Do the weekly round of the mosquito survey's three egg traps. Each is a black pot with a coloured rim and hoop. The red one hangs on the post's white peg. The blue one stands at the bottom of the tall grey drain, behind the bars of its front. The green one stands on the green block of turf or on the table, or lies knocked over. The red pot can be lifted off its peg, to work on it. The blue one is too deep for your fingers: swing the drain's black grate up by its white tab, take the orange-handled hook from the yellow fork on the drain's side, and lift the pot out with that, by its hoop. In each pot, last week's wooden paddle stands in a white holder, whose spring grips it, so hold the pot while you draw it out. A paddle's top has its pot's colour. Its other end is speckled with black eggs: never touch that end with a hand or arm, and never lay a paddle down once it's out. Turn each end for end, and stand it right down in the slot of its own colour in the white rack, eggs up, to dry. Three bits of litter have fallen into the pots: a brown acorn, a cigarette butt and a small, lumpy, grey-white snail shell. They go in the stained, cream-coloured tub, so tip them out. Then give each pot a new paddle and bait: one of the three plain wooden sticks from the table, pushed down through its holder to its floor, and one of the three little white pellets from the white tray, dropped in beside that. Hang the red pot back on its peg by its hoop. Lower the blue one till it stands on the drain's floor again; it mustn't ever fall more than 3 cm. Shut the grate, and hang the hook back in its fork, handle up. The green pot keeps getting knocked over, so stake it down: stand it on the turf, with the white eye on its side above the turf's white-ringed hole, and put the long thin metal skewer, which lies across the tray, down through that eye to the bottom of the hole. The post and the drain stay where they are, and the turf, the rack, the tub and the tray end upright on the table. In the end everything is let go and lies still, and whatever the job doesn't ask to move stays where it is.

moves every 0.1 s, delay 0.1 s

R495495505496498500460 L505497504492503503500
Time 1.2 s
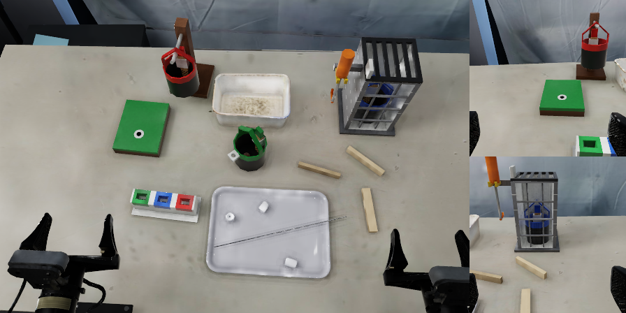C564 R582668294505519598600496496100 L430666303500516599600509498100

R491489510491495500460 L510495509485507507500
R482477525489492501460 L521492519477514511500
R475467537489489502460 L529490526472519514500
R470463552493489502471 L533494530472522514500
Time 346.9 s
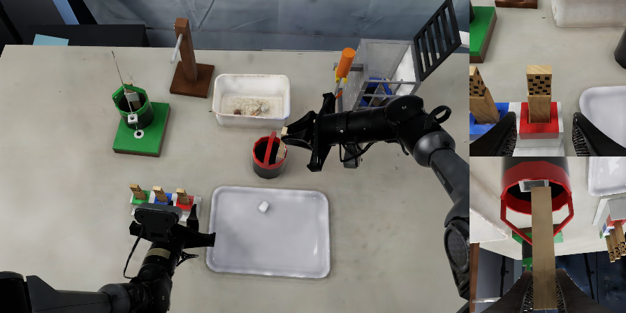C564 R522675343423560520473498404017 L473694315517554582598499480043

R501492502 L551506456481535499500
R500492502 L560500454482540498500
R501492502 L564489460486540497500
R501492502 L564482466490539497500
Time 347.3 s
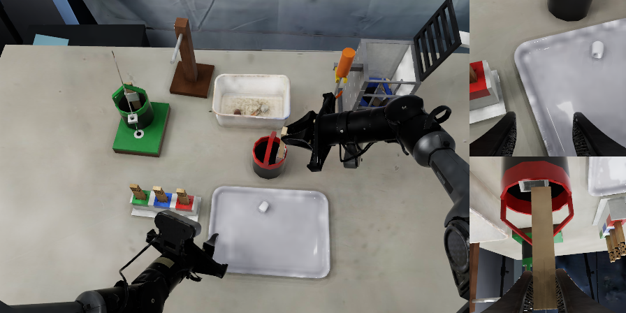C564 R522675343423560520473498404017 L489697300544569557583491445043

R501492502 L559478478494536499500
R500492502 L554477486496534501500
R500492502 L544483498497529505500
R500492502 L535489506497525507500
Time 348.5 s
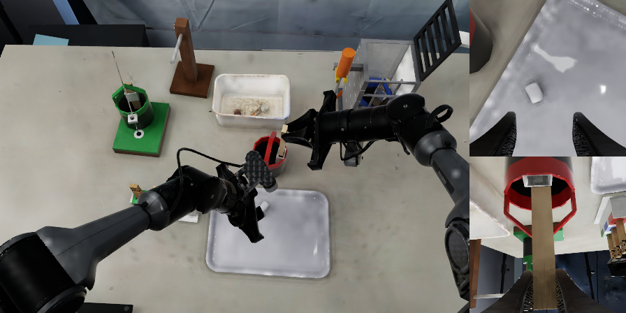C564 R522673343422559521473500404017 L510696316540590517539500408043

L504510504
L504502503
L504496502
L504495502
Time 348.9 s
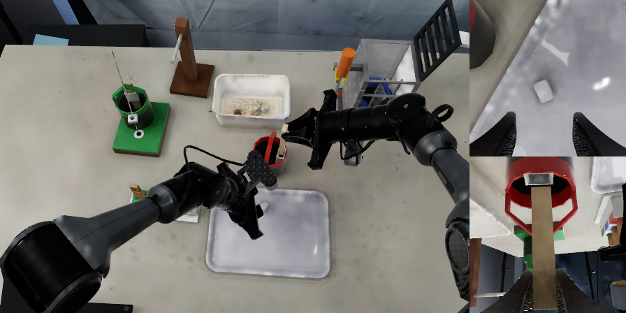C564 R522673343422559522473500404017 L510700318537592515539500408043

L504495501
L504495501
L504495501
L504496501
L504495501
L504496501
L504496501
L503496501
L503497501
L503497501
L503497500
L503497500
L503497500
L503497501
L503497500
L503497500
L502497500
L502497501
L506506503
L510515504
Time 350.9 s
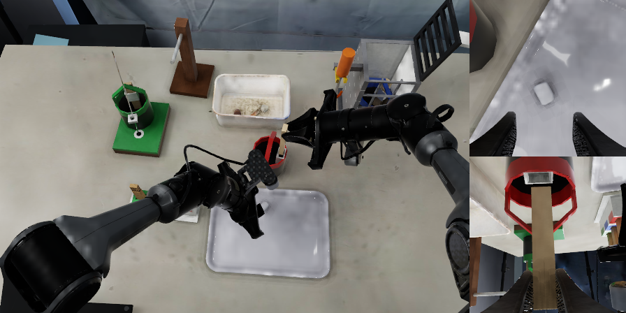C564 R522673343422559522473500404017 L511700318538591516539500408043

L511519505
L511519505
L511515504
L511513504
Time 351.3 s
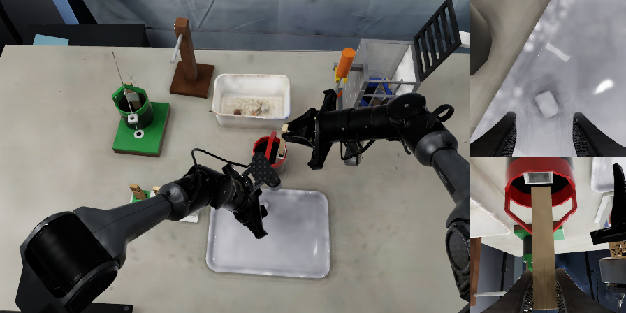C564 R522673343422559522473500404017 L513707320537591516539500408043

L510511503
L510511503
L507506501
L505502501
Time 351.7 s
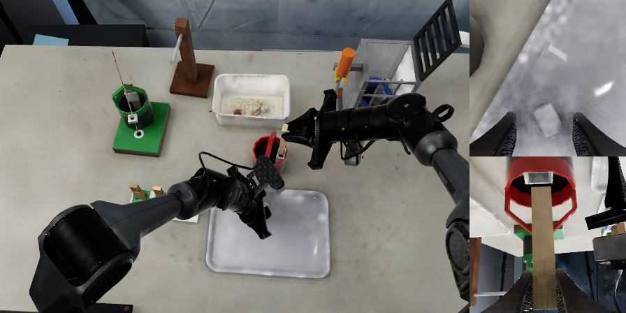C564 R522673343422559522473500404017 L515712321537591516539500408043

L504498500500501499495
L504498500500501499495
L503498500500501500490
L503498499500501500490
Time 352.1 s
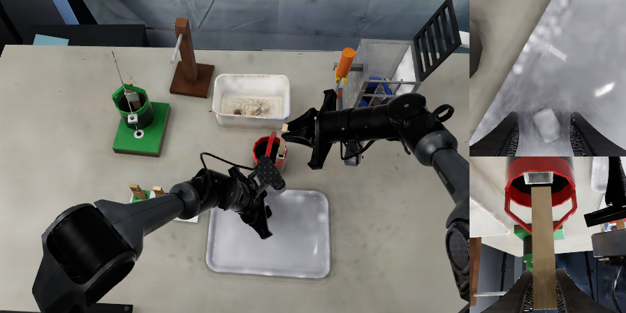C564 R522673343422559522473500404017 L515712321538591516539500408036

L502499499500500500490
L502499498500501500490
L502499499500501500490
L501499499500501500490
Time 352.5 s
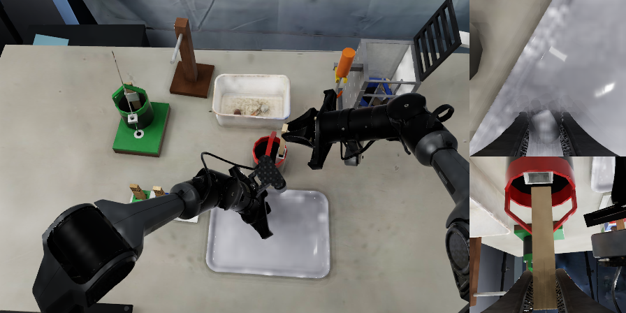C564 R522673343422559522473500404017 L516712321538591516539500408023

L501499499500501500490
L501499499500500500491
L501499499500500500491
L501499499500501500495
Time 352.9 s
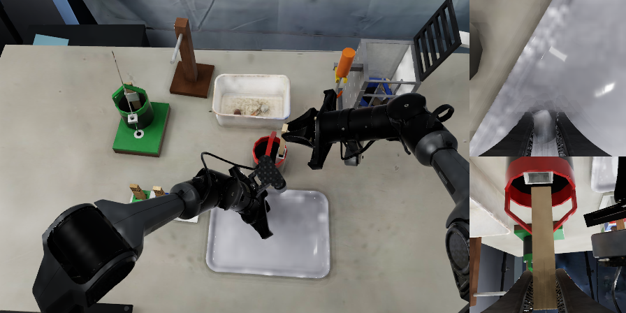C564 R522673343422559522473500404017 L516712321538591516539500408017

L501499499500501500495
L501499499500501500495
L501499499500500500505
L501499499
L501499499
L501499499
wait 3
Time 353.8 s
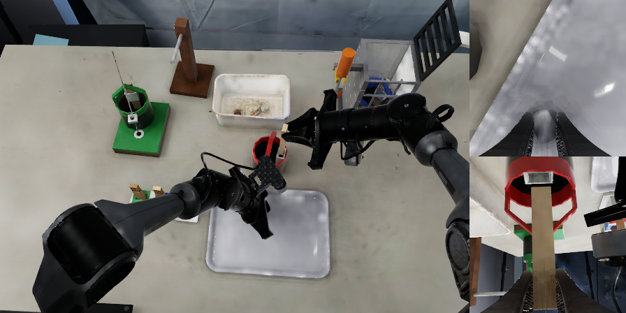C564 R522673343422559522473500404017 L516712321538591516539500408017

hold
L500488501
L499476502
L488472515506496501500
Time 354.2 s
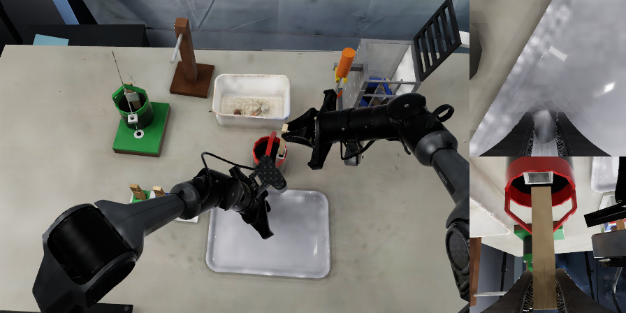C564 R522673343422559522473500404017 L516710321538591516539500408017

L477472529512492501500
L464470547519487500500
L456466558524484499500
L456458560527485495500
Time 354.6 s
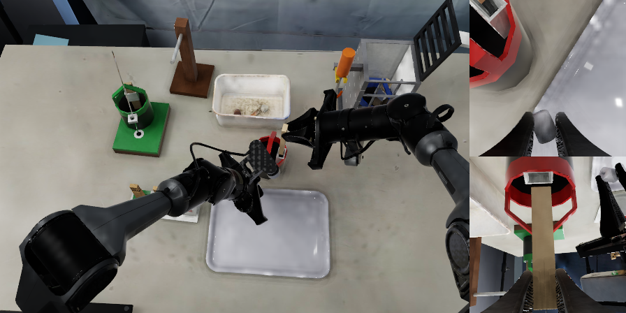C564 R522673343422559522473500404017 L508701333535587535548516414017

L460452557528488492500
L470450547526494489500
L478451539524498487500
L488459526518503487500
